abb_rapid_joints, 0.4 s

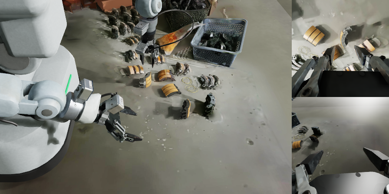R joints -114 71 28 123 12 -14 3, 307 -211 237, 81 12 -57, 14 -99 -1, 101. L joints -34 -64 137 -96 -36 11 13, 348 264 122, 0 0 -100, -87 49 0, 50. Camera 314 -770 906, 2 72 -69, 100 -2 0
T_ROB_R: MoveAbsJ [-113.7,71.1,28.1,123.2,12.4,-14.0,3.1], vmax, fine, tool0;
T_ROB_R: g_MoveTo 101.4;
T_ROB_L: MoveAbsJ [-33.6,-63.7,136.6,-96.2,-35.6,10.7,12.7], vmax, fine, tool0;
T_ROB_L: g_MoveTo 49.7;

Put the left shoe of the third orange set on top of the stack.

T_ROB_L: MoveAbsJ [-33.7,-63.7,136.5,-96.4,-35.6,10.8,12.7], vmax, fine, tool0;
T_ROB_L: g_MoveTo 50.1;
